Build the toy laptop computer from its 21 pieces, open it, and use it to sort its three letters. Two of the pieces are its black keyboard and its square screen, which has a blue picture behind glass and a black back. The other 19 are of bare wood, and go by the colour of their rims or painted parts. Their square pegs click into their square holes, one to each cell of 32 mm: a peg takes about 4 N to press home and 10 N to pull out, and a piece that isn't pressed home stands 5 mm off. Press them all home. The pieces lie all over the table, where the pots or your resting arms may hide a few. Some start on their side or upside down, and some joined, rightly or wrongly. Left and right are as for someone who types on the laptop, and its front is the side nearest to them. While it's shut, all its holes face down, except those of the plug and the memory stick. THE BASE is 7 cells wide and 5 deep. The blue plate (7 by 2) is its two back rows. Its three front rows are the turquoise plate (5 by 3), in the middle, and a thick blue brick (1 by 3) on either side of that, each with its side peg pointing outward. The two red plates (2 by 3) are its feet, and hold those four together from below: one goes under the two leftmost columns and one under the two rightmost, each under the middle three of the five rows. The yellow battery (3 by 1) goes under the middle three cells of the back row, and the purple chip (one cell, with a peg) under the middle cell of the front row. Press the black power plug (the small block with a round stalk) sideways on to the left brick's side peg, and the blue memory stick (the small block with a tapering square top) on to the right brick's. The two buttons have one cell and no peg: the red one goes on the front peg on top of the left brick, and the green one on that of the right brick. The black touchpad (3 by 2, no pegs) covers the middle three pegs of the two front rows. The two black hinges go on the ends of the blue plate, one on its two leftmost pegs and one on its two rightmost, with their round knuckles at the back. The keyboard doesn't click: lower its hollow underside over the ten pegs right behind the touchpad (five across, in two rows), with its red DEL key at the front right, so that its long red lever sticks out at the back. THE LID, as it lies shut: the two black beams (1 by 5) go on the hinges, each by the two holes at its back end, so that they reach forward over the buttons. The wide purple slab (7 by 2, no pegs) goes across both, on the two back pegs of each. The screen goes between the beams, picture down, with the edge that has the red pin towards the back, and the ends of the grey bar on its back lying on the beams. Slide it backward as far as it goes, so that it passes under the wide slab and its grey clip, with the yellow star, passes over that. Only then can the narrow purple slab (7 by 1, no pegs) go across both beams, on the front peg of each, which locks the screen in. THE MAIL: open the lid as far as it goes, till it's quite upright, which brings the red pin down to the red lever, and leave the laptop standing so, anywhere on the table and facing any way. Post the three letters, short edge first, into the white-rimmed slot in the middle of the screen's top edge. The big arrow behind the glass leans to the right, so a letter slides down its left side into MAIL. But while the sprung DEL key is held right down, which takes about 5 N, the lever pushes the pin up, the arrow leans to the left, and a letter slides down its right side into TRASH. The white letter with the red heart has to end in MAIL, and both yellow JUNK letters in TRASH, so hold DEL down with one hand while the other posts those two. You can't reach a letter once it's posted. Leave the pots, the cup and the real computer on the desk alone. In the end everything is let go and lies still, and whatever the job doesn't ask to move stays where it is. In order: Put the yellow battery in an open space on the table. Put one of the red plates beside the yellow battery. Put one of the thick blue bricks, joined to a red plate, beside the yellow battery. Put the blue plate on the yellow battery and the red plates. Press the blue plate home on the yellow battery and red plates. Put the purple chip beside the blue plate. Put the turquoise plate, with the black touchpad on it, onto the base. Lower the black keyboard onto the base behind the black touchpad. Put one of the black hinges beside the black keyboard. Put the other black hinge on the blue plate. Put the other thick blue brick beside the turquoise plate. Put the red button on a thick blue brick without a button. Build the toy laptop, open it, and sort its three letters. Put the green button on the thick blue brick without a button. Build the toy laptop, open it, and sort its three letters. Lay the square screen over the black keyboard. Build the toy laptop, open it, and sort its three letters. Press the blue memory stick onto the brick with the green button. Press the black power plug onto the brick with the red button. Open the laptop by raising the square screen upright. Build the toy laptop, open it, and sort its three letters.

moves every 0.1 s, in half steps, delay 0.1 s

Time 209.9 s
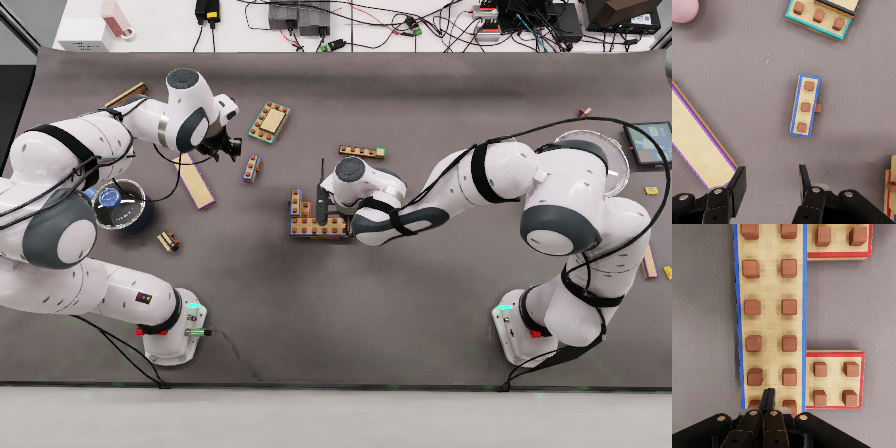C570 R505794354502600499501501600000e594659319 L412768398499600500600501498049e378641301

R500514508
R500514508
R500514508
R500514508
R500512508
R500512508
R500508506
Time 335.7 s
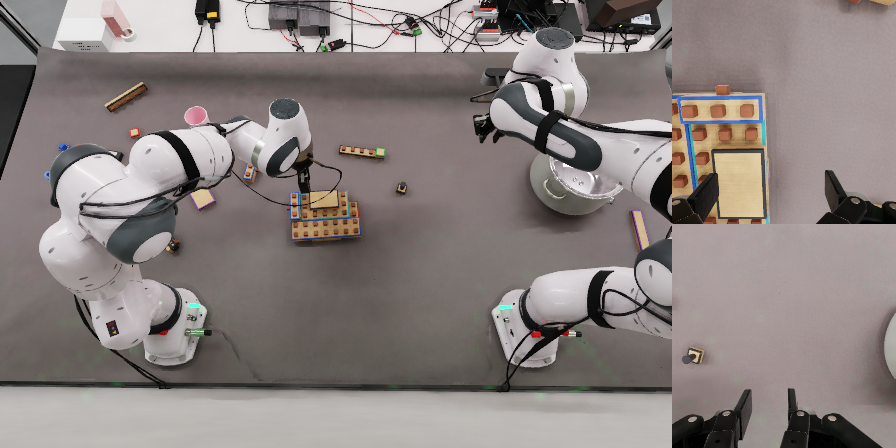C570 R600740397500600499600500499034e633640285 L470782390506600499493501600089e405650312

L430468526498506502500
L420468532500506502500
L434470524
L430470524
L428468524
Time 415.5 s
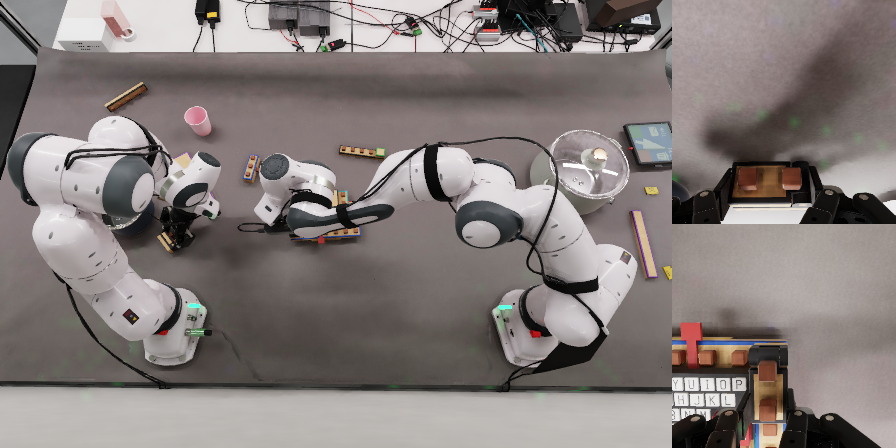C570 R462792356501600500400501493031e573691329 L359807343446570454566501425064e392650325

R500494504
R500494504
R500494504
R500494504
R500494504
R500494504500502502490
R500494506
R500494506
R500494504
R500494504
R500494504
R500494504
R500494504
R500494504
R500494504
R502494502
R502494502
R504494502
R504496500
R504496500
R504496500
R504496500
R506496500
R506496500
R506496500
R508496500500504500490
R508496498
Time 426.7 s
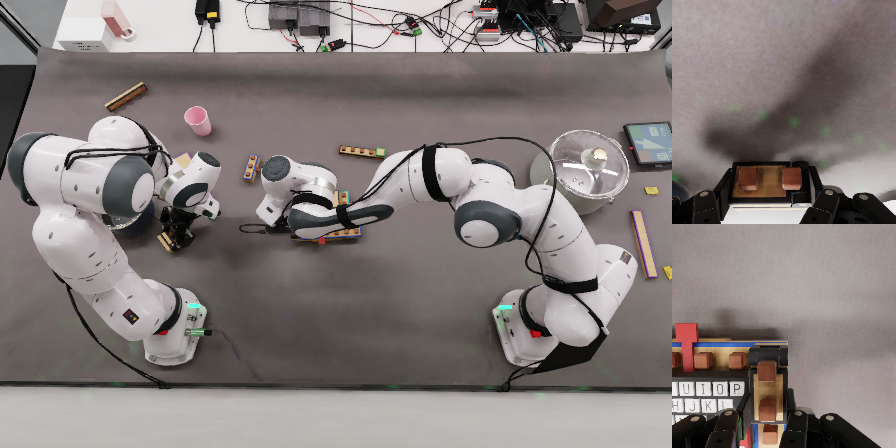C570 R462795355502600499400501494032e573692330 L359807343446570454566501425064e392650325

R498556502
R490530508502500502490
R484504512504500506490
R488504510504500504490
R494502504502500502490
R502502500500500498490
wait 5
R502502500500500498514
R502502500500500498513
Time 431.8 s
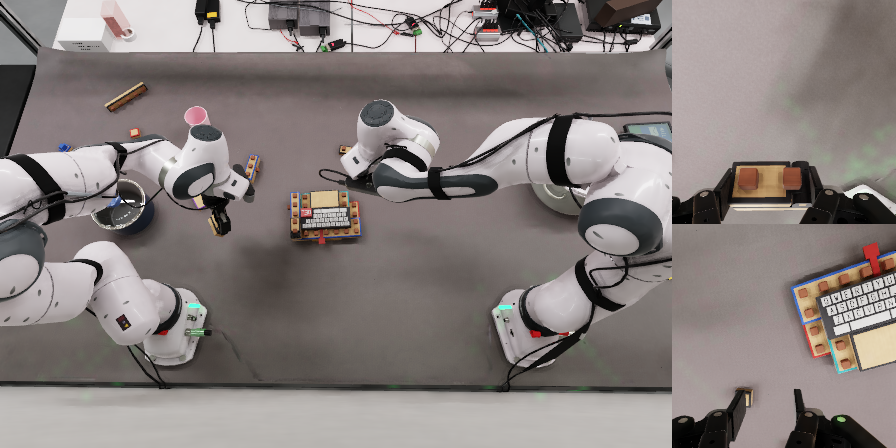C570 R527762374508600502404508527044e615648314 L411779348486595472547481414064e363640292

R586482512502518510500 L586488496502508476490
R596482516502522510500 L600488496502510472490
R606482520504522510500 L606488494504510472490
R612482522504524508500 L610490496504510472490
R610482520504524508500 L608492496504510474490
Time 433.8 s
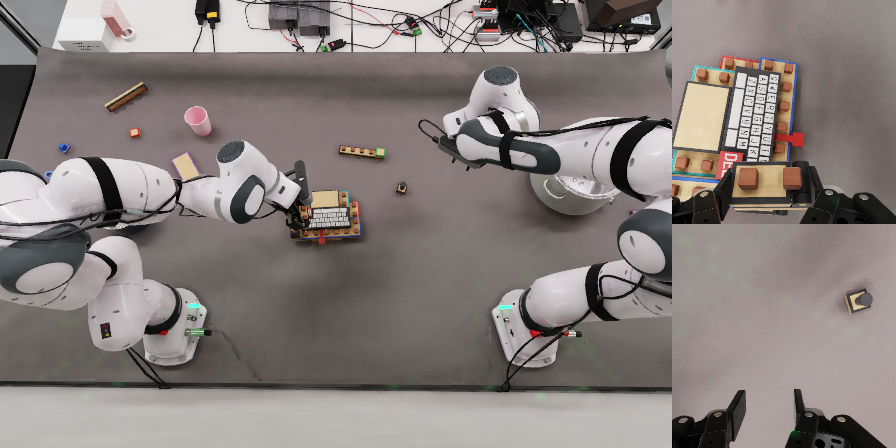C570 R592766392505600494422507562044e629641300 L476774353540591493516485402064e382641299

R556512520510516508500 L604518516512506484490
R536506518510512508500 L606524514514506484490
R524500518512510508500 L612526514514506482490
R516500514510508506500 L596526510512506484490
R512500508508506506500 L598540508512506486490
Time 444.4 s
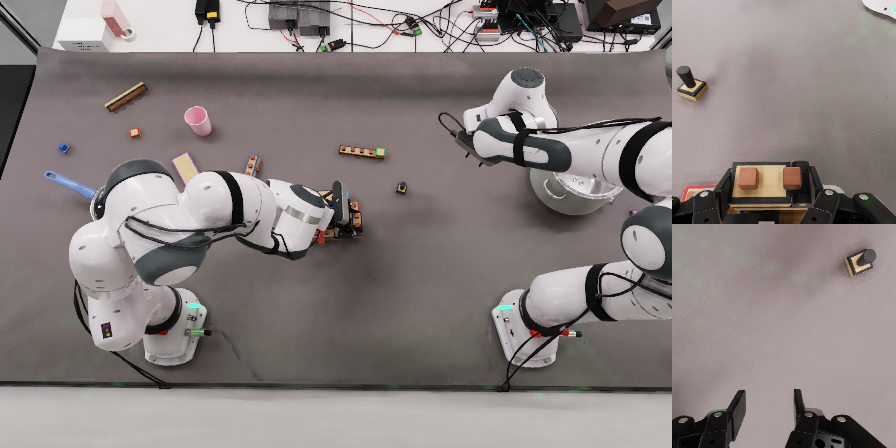C570 R600767397500600500426501568044e631641299 L514794355571571502505497400064e421657307

L486492488
L486494488
L484496488
L486500488
L486502488
L486504488
L486506488
L488510490
L488512490
L488512490
L490514490
L490514490
L490514490
L490514490
L490514490
L490514490
L490514490
L490514490
L490514490
L490514490
L490514490
L490514490
L490514490
L490514490
L490514490
L490514490
L492498490
L494484488498500500490
L492484488
L490482490498500502490
L490486490
L488488490
L490488490
L490486490
L490488490
L490486490
L490486490
L490488490
L490486490
L490486490
L490486490
L490486490
L490486490
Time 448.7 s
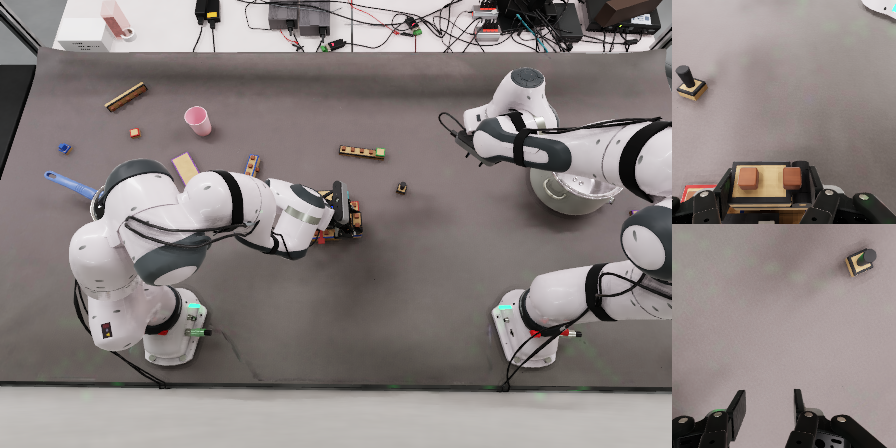C570 R600767397501600500426501567044e631641299 L514794355571571501505497400064e421657307

L490488490
L490488490
L494486490
L496484494
L500480498
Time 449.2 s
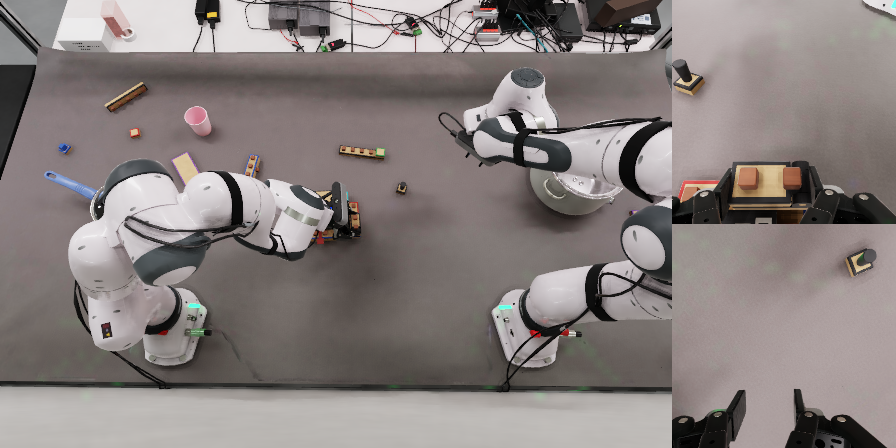C570 R600767397501600500426501567044e631641299 L513795354570572500505496400064e421657307

L500480498
L502480498
L498492498502500500490
L494506496
L492522498502502502490
L490538498502502504490
L494550498
L494562500
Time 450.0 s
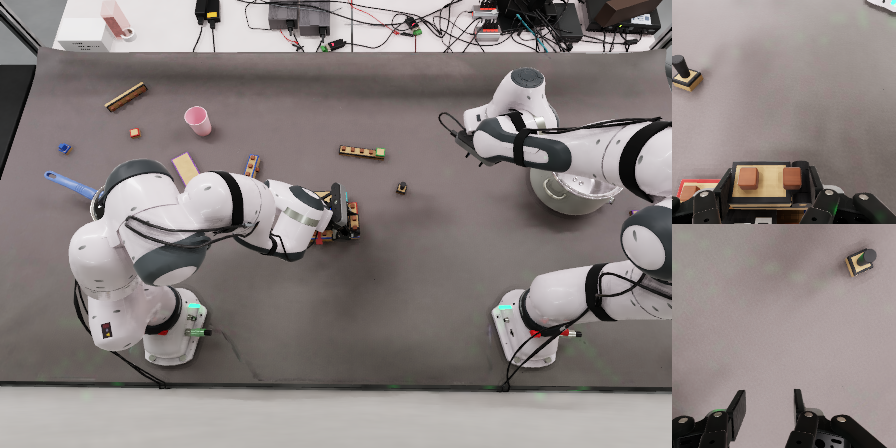C570 R600767397501600500426501567044e631641299 L512796354569572500505495400064e421657307

L498562500502500500490
L502558500502500498490
L504550500
L504550500
L512520500502500496490
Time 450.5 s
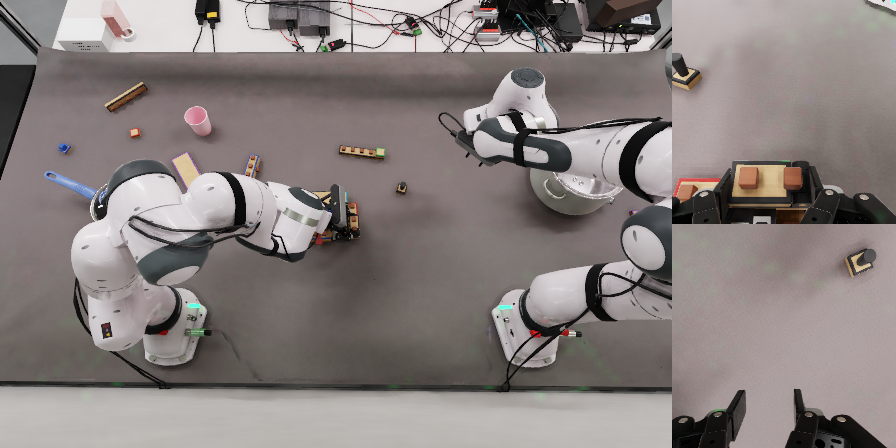C570 R600767397501600500426501567044e631641299 L512797354570571501505496400064e421658307

L520490500502500490490
L512492500502500494490
L506494500502500498490
L504496500500500500490
L504496500
L504496500
L504496500
L504496500
L504496500
L504496500
L504496500
L504496500
L504496500
L504496500
L504496500
L504496500
L504496500
L504496500502500500514
L504496500502500500512
L504496500502500500512
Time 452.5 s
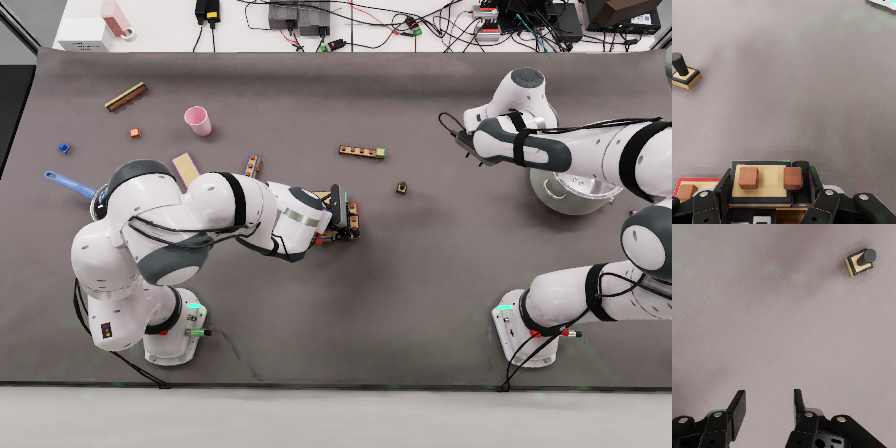C570 R600767397501600500426501567044e631641299 L512797354570572501505496400070e422658307

L504496502502502498506
L504494504
L504494506
L504494506
L504494506
L504494506
L504494506
L504494506
L488470502500500496500
L472446498500500494500
L450424498498498494500
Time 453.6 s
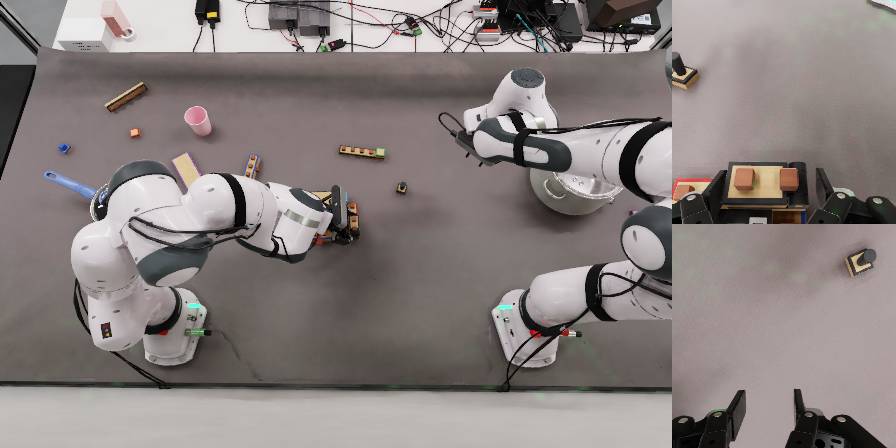C570 R600767397501600500426501567044e631641299 L513796353570572501505496400076e419656306

L428408498496496494500
L408414508492490500500
L396424514488488506500
L410444512488488508500
L410458520486484512500
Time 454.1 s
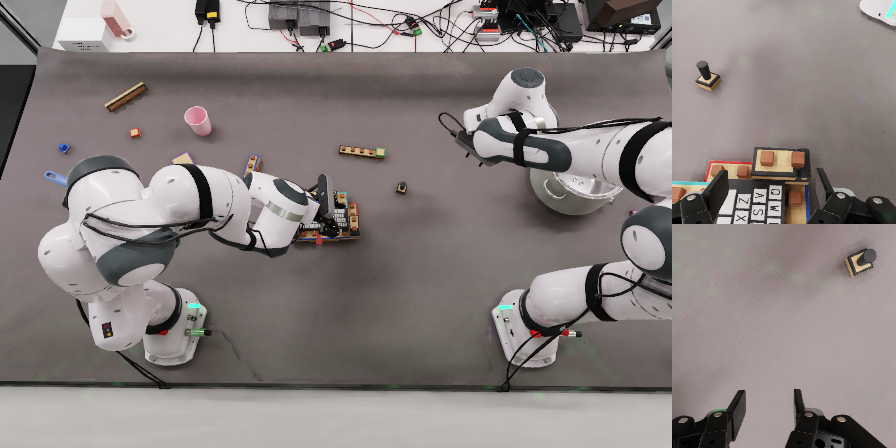C570 R600767397501600500426501567044e631641299 L501784357568573501509493401076e408649305

L410470526484480516500
L420478526484480514500
L418478534482478516471
L416478538480474516471
L428478532484478514473
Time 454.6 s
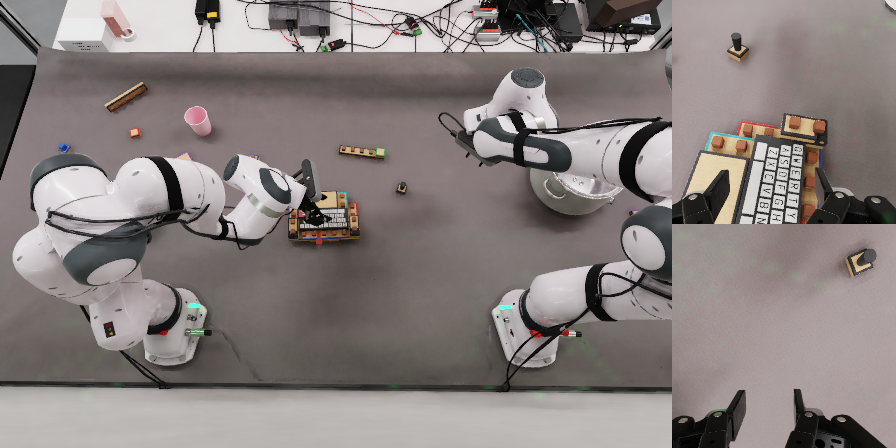C570 R600767397501600500426501567044e631641299 L488780363559580501522485403056e399645304

L428476536484474514491
L424474540484472514500
L436478532486476512500
L432476538486474512500
L428476542484472514500
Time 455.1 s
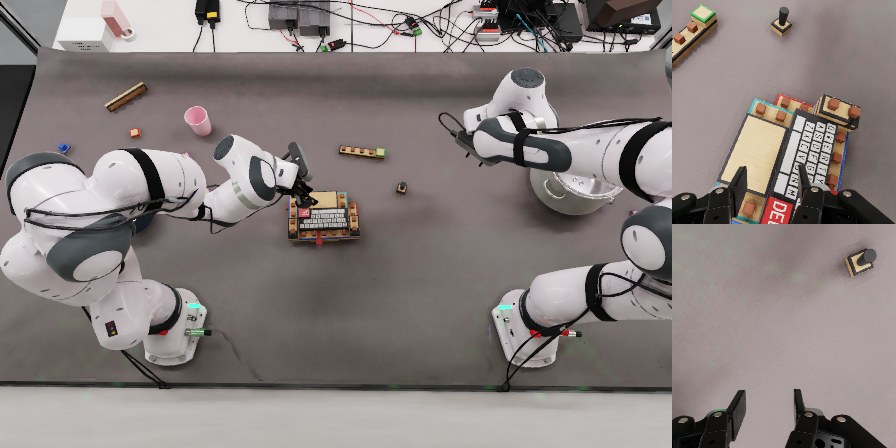C570 R600767397501600500426501567044e631641299 L477777372550586502538480409047e393643304

L438480534486476512500
L436480538484472512500
L432482540482470514500
L440486532484474512500
L436486538484472512500
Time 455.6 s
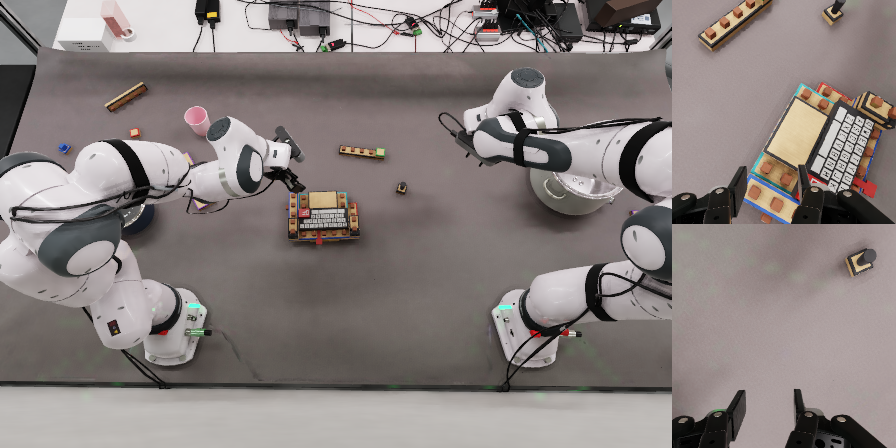C570 R600767397501600500426501567044e631641299 L465775382539592504555480419047e388643305

L434486542484470514500
L444488538486474512500
L440488544486472514500
L434492548486468516500
L442494540488472514500
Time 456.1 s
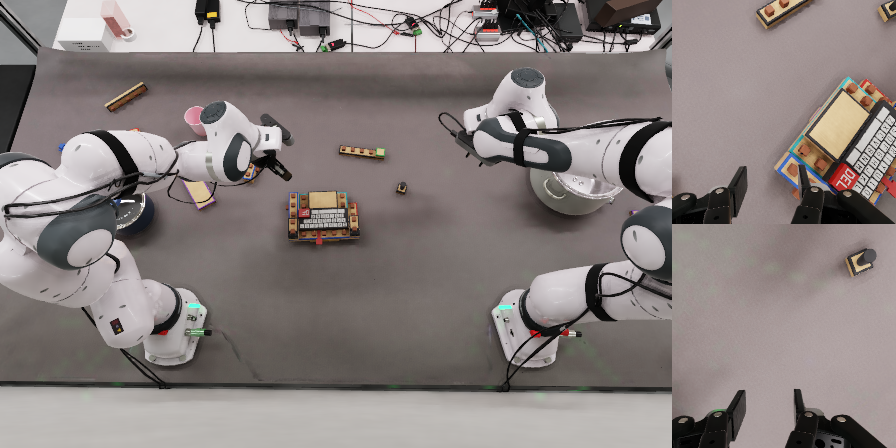C570 R600767397501600500426501567044e631641299 L454774390529595504571481432047e386642306

L436498546488470516500
L432506548488468518500
L440508544488472518500
L434516548488470520500
L430526554488466524500
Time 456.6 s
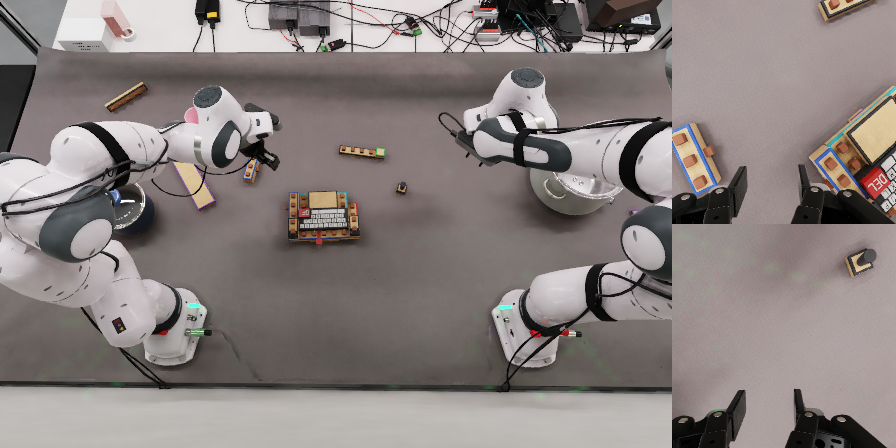C570 R600767397501600500426501567044e631641299 L442773398520598504583485447047e385643308

L436528550490470522500
L432540546490470524500
L430548540490470526500
L430552536490472526500
L448542528492480520500
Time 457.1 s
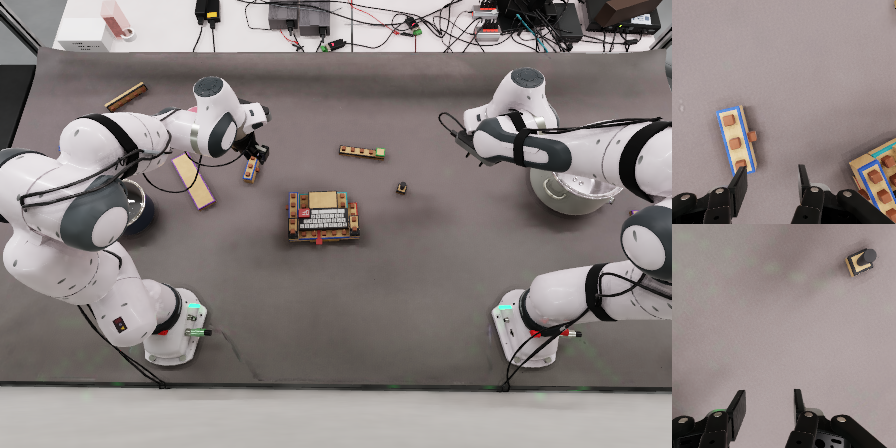C570 R600767397501600500426501567044e631641299 L430779404507600501593494464047e389644312

L456540524494482516500
L464536520494482514500
L464534518494484512500
L466530518494486512500e520516530
L470526516496488510500e516514528
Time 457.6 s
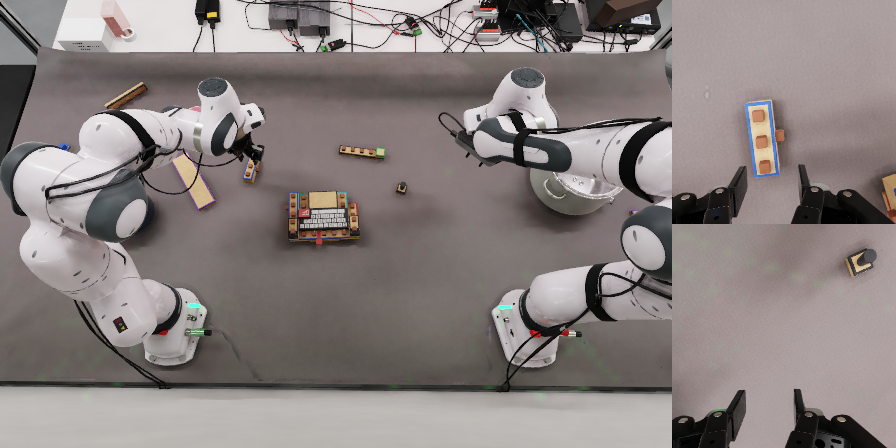C570 R600767397501600500426501567044e631641299 L424784406501600500596499473047e393647316

L476522514496490508500
L484520514496490506500
L490520516498490504500
L494522518500490502500
L500520518500492500500
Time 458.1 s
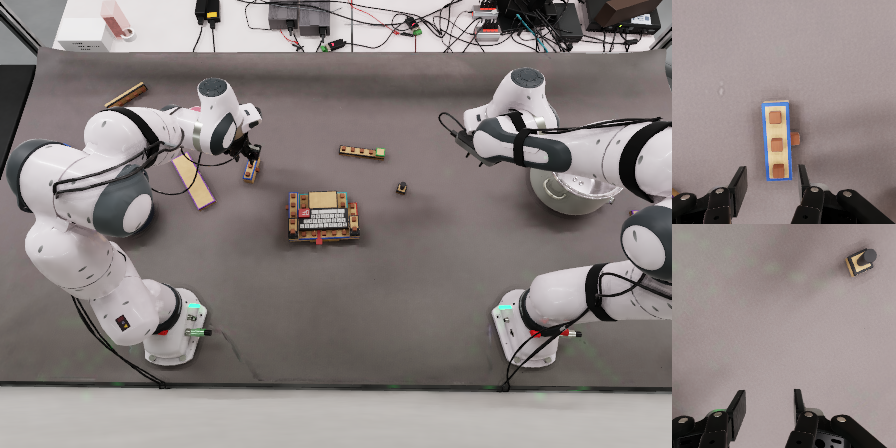C570 R600767397501600500426501567044e631641299 L421787407499600499598501478047e394648318

L504516520502494498500
L506514518502494498500
L508512516
L506512512
L506512512
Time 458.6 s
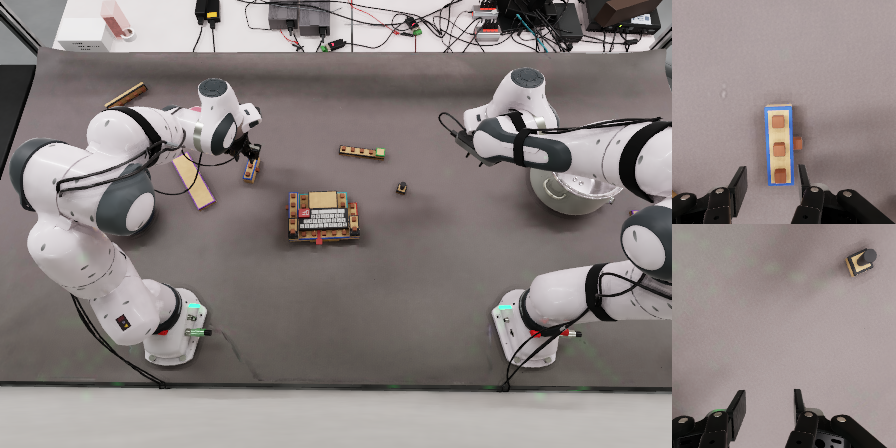C570 R600767397501600500426501567044e631641299 L421787408499600500598501479047e395648319

L504512512
L504512512
L504512512
L504512512
L504512512
L502510508
L502506506
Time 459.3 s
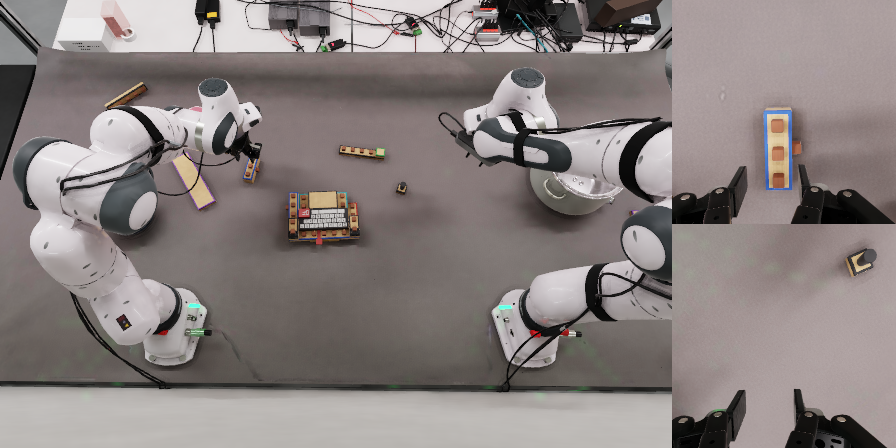C570 R600767397501600500426501567044e631641299 L422788409499600500598501481047e395649320

hold
hold
hold
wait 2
L496514494498502500500
L494528490496502502500
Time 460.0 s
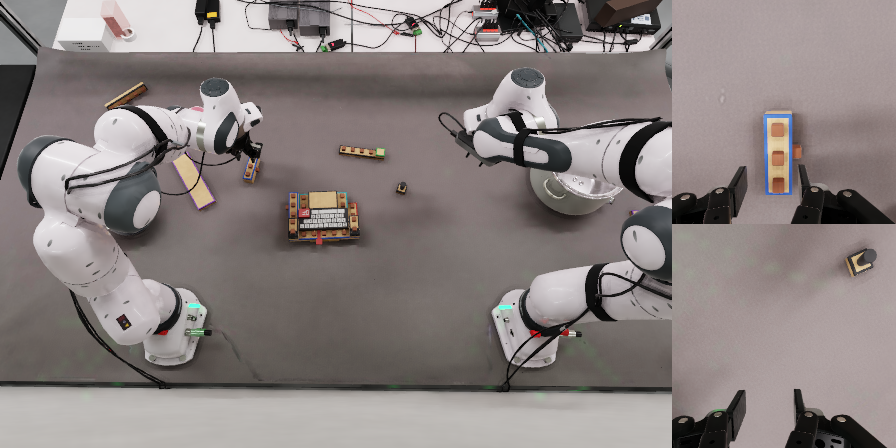C570 R600767397501600500426501567044e631641299 L422789410499600500598501481047e397650321

L492530490
L494534492
L498534498
L500532500
L500528500
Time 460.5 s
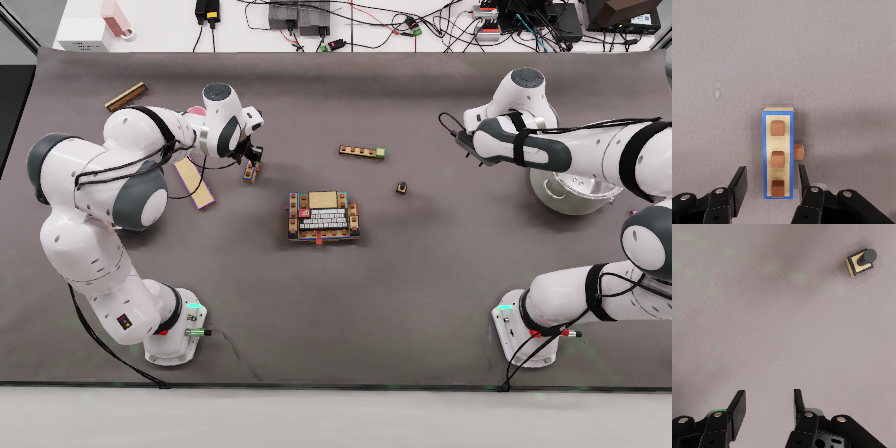C570 R600767397501600500426501567044e631641299 L421794408498600498598501482047e399651323

L498522502
L500520504
L500518506
L500514506
L500512506502504498500
